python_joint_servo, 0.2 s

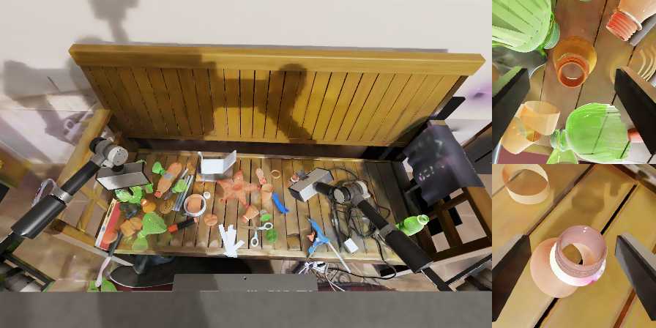R joints 117 -72 -129 -61 36 32 -18, 645 -217 54, 62 30 -72, 55 -82 13, 48. L joints -103 -72 121 -89 -22 91 -40, 549 415 117, 0 0 -100, 19 -98 -1, 47. Torso joints 356. Base. Head 0 57. Camera 145 -1 942, 54 0 -84, 0 -100 0
right.servo_j([2.048, -1.260, -2.244, -1.057, 0.622, 0.558, -0.308])
right.gripper.move(0.048)
left.servo_j([-1.789, -1.253, 2.116, -1.559, -0.381, 1.593, -0.698])
left.gripper.move(0.047)
torso.move(0.356)
base.move(0.000, 0.000, 0.000)
head.move(0.000, 0.998)

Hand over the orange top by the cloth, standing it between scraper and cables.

right.gripper.move(0.052)
left.gripper.move(0.046)
